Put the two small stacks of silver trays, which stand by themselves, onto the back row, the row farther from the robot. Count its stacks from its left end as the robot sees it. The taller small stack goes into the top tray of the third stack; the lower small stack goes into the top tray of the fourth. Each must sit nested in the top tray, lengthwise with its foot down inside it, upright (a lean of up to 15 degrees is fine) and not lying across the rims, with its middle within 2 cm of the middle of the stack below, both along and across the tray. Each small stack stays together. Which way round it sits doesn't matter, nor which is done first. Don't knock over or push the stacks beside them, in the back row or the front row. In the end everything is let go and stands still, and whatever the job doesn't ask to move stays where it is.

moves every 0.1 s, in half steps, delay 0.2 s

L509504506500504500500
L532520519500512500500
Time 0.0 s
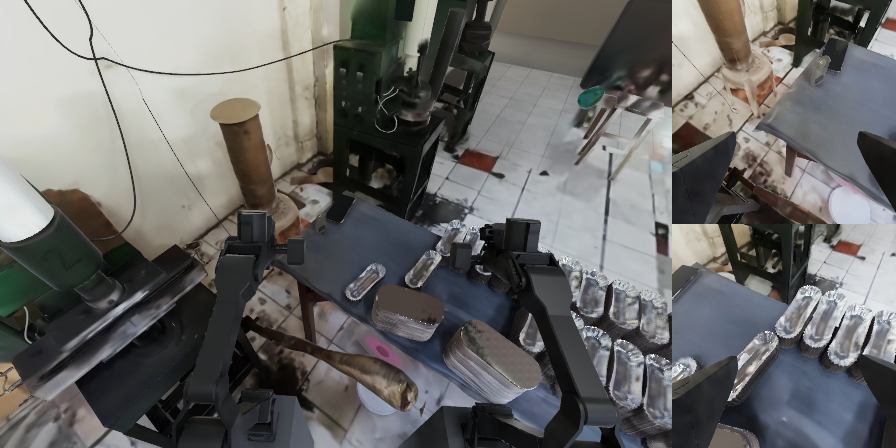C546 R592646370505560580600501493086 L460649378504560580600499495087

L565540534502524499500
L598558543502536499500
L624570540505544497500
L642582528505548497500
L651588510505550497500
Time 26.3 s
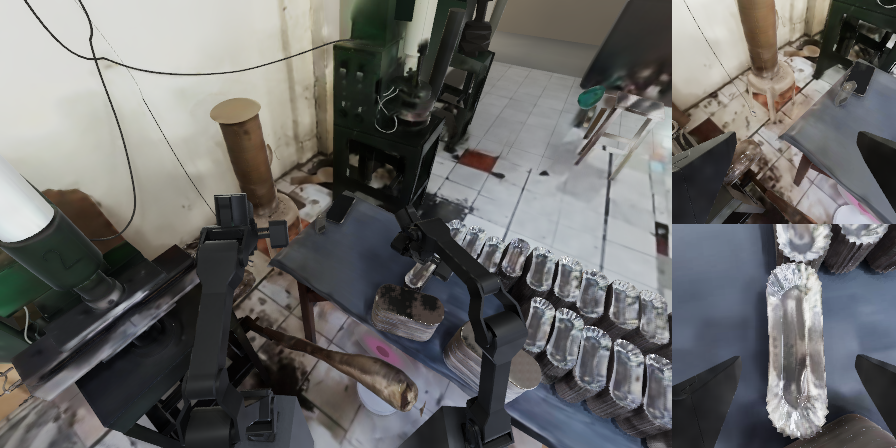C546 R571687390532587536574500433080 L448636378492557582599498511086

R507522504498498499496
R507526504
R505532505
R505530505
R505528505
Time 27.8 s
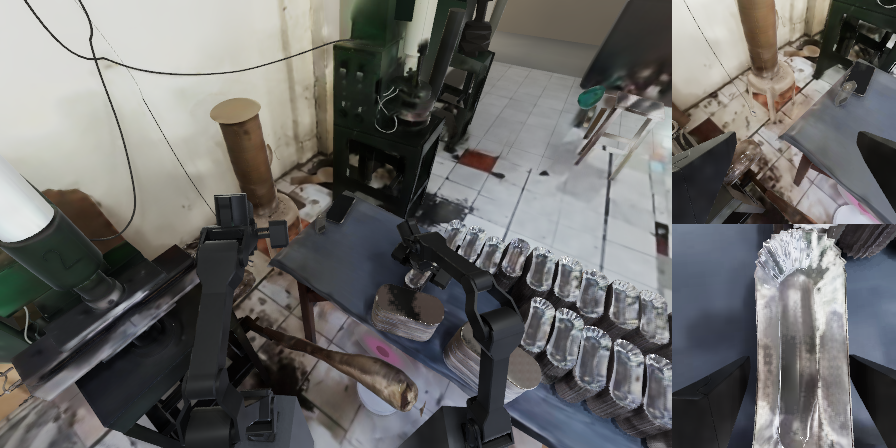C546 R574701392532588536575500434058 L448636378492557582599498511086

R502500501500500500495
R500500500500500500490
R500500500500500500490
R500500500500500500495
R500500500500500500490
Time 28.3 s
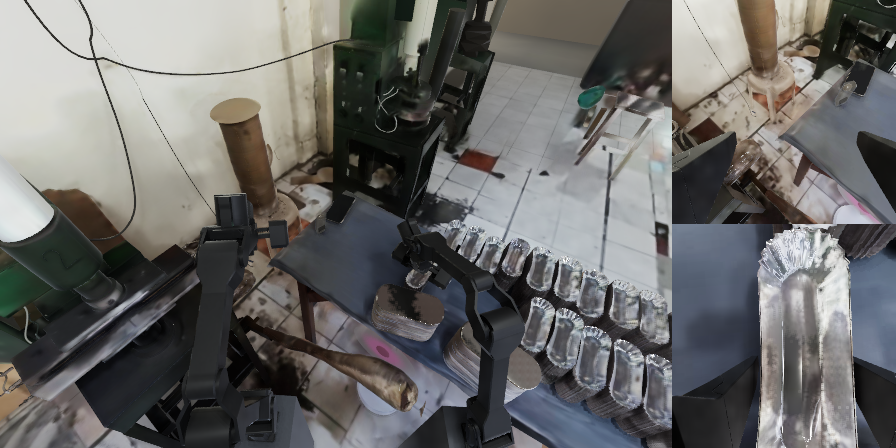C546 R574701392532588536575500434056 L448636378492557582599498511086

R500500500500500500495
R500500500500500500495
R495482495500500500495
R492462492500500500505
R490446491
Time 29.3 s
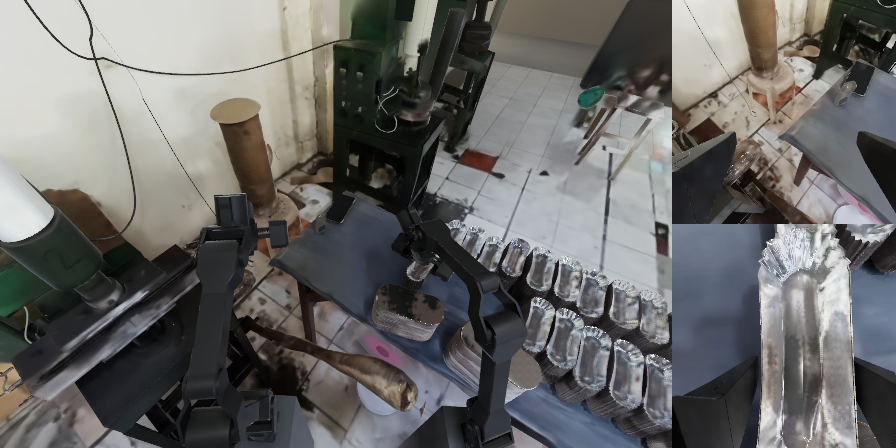C546 R572684390532588536575500434056 L448636378492557582599498511086

R500450500
R500484500
hold
hold
hold
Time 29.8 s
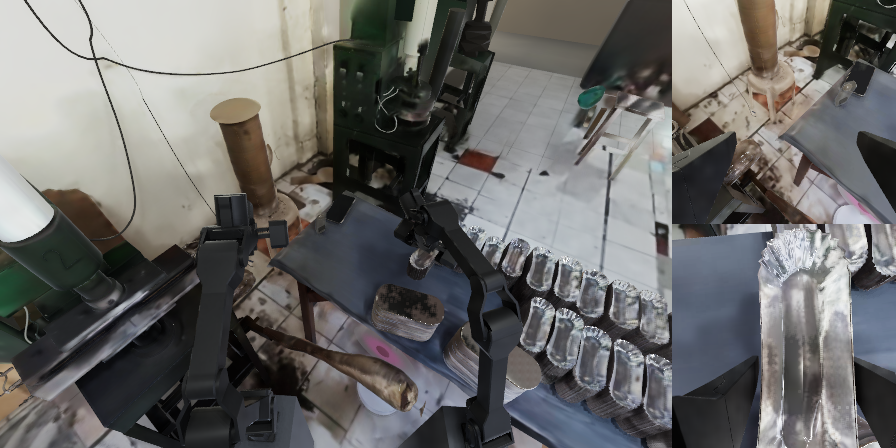C546 R572673391532588536575499434056 L448636378492557582599498511086

hold
R511500507
R541502524499498502500
R584500543499496502500
R624502556499494502500
R656498559502492499500
R675496549505490497500
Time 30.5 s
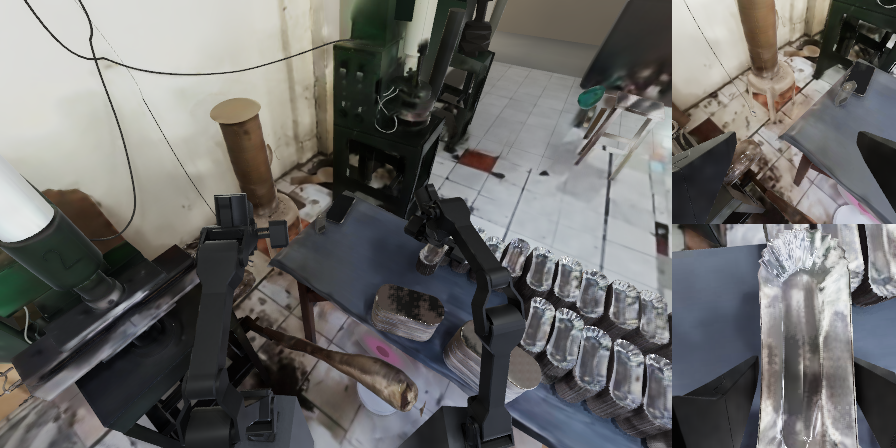C546 R591674399529589536577500436056 L448636378492557582599498511086

R679494536505488495500
R668494521506490493500
R636494510506492493500
R584496504503496495500
R533496501
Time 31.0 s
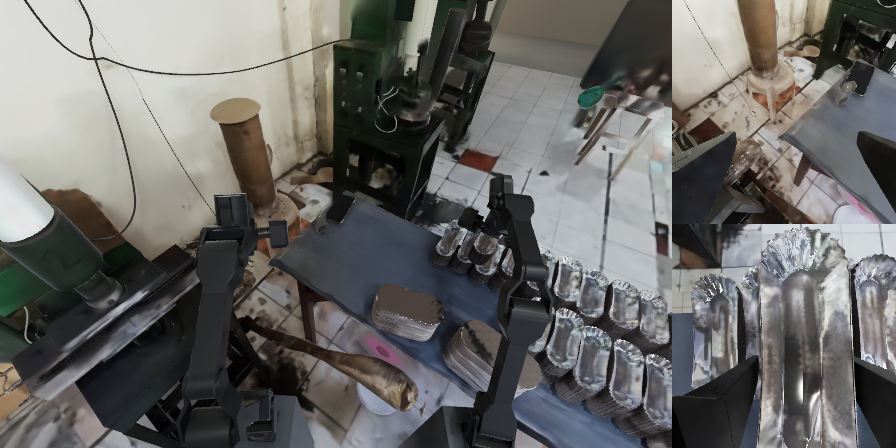C546 R628674406529586541581500442056 L448636378492557582599498511086

R504496501
hold
hold
hold
hold
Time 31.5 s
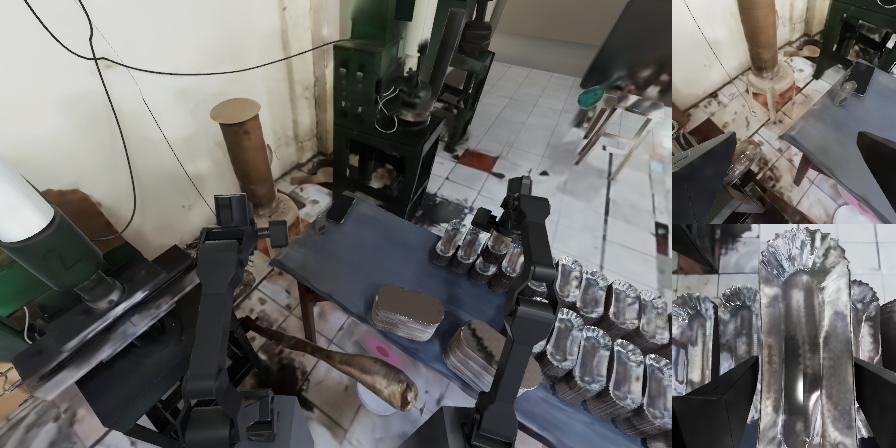C546 R632674406529586542582500443056 L448636378492557582599498511086

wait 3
R499512502
R501524502
R502522501
R500520500
R500520500
R500526500
R500526500498498501500
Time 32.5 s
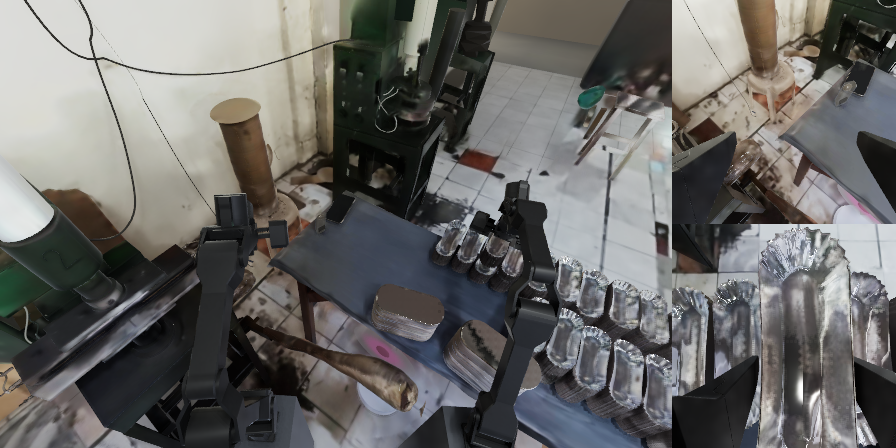C546 R632679406529586542582500443056 L448636378492557582599498511086

R502518501
R502516501
R500512500
R500508500
R500504500500500500517
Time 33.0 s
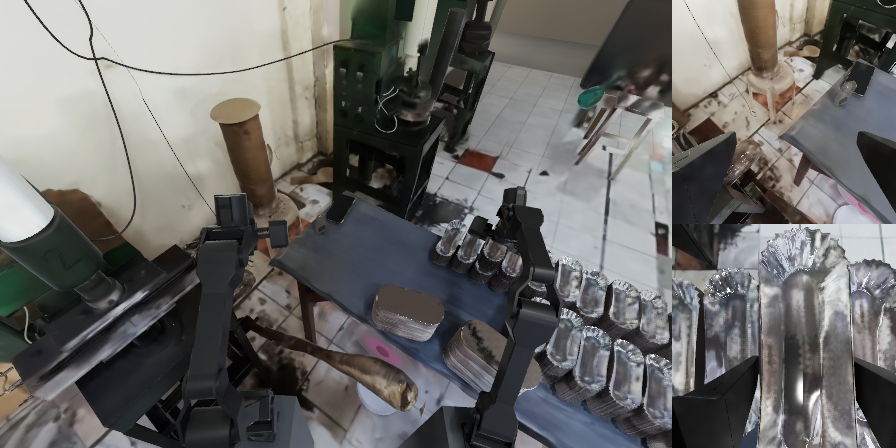C546 R632683406528586542582500443056 L448636378492557582599498511086

R500504500500500500517
R500502500500500500512
hold
hold
hold
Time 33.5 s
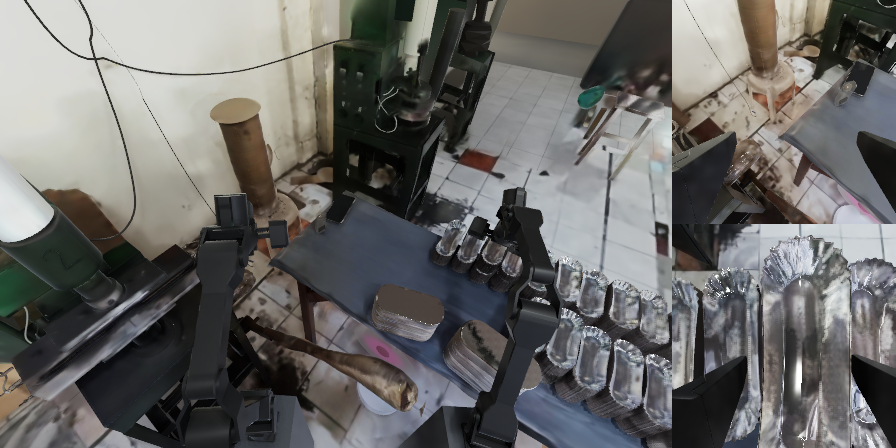C546 R632683406529586542582500443072 L448636378492557582599498511086

hold
R493476488
R485448477
R476430465
R472426459
R469426452501500498509
R467422447502500499509
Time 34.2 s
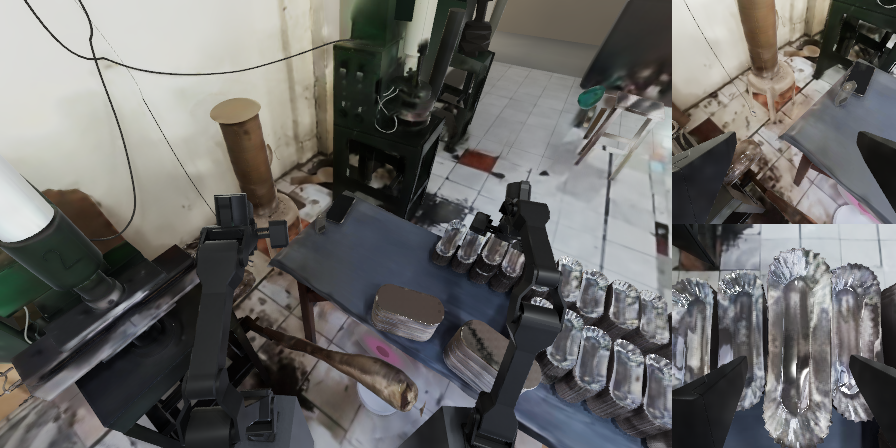C546 R628671400528586542583500444072 L448636378492557582599498511086

R465420445503500497511
R465420445502500499505
R480452468
R493484488
hold
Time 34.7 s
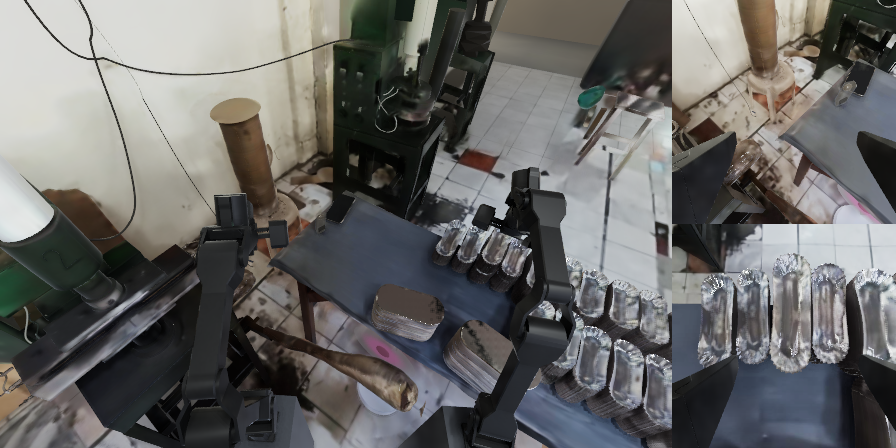C546 R620652388530585544583500444085 L448636378492557582599498511086

hold
hold
hold
hold
hold
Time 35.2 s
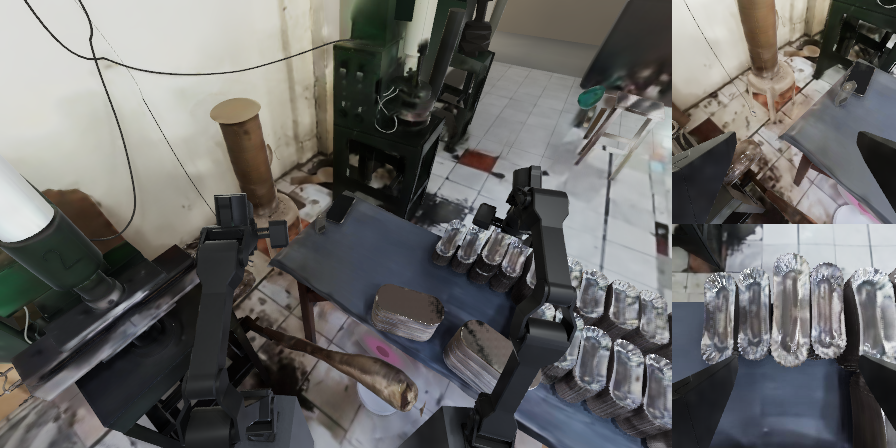C546 R621653388530585544583500444085 L448636378492557582599498511086

hold
hold
hold
hold
hold
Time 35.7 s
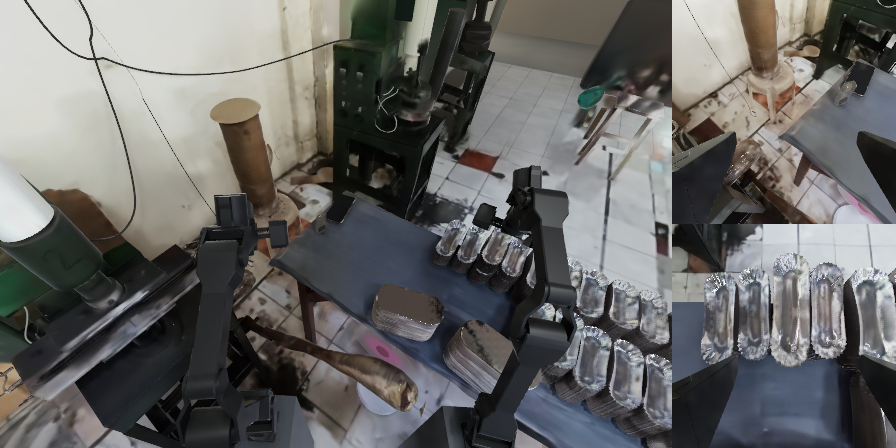C546 R621653388530585544583500444085 L448636378492557582599498511086

hold
hold
hold
hold
hold
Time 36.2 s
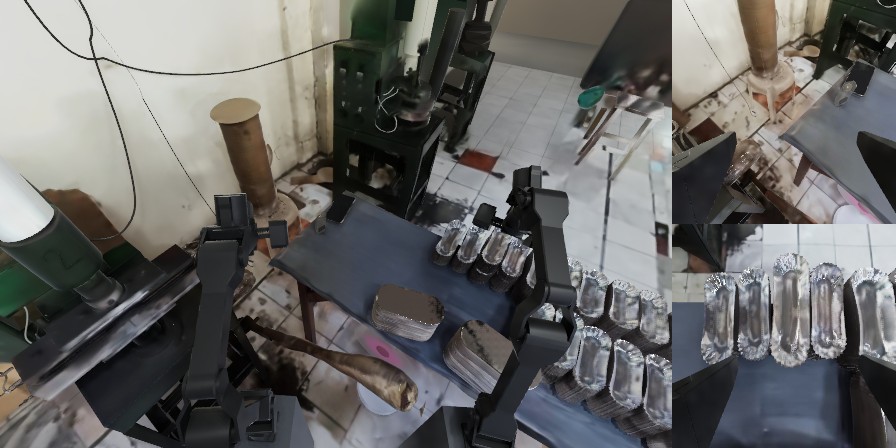C546 R621652388530585544583500444085 L448636378492557582599498511086

done
